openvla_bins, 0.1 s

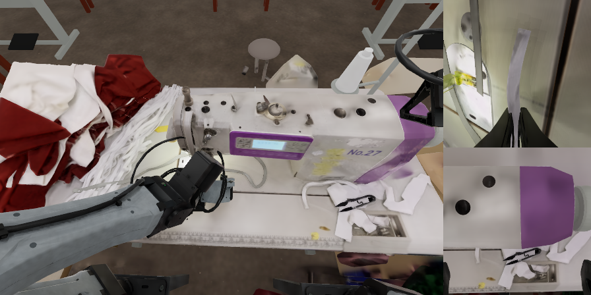R 329 -54 298, 5 5 100, 100 1 -5, 98. L -71 96 558, 3 -3 100, 2 100 3, 7. Camera 552, -3 -51 -86

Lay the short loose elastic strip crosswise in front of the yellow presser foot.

128 128 128 128 128 128 255 128 129 129 128 128 128 0
